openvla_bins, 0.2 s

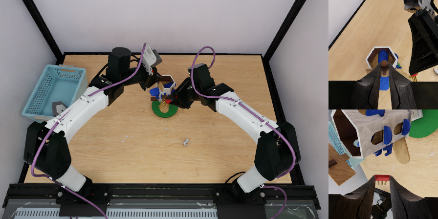R 27 -43 912, -52 -7 85, 58 70 41, 23. L -19 -125 862, 82 -24 52, 46 81 -35, 11. Camera 963, 1 -50 -87

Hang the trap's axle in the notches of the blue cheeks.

128 128 128 128 128 128 0 131 127 133 129 129 127 0
